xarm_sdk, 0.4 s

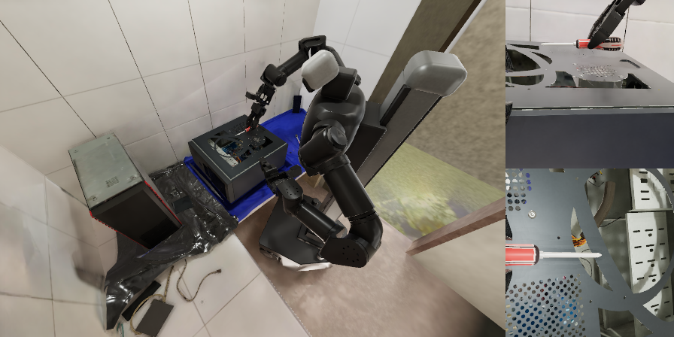R 457 -136 233, 25 46 -85, 88 -48 0, 25. L 265 96 233, 68 -65 -33, -33 13 -93, 25. Camera 15 706 944, 29 -58 -76, -89 -45 1
right.set_servo_cartesian([457.0, -135.7, 233.3, 179.8, -31.7, 61.5])
right.set_gripper_position(229)
left.set_servo_cartesian([265.2, 96.3, 233.0, -109.6, -7.0, -131.2])
left.set_gripper_position(225)

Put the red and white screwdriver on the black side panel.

right.set_servo_cartesian([459.4, -127.1, 211.8, 179.8, -32.0, 61.5])
right.set_gripper_position(0)
left.set_servo_cartesian([265.1, 96.3, 232.9, -109.7, -7.1, -131.2])
left.set_gripper_position(220)
